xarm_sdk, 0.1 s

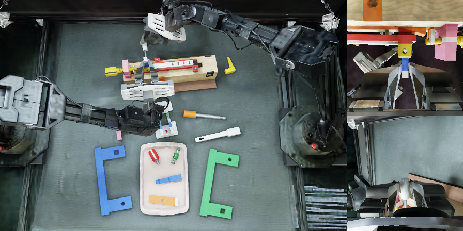R 288 64 111, -2 70 -71, 8 -71 -70, 14. L 200 57 139, 94 10 -32, -11 99 -1, 10. Camera -180 -17 993, 25 -1 -97, 1 -100 1
right.set_servo_cartesian([288.3, 64.3, 111.1, -135.7, -2.6, 4.0])
right.set_gripper_position(193)
left.set_servo_cartesian([200.5, 57.2, 139.3, -177.9, 71.5, -171.5])
left.set_gripper_position(136)

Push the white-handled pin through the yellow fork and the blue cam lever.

right.set_servo_cartesian([288.2, 64.4, 113.4, -135.5, -2.9, 4.1])
right.set_gripper_position(0)
left.set_servo_cartesian([200.6, 57.1, 139.5, -177.7, 71.4, -171.3])
left.set_gripper_position(0)
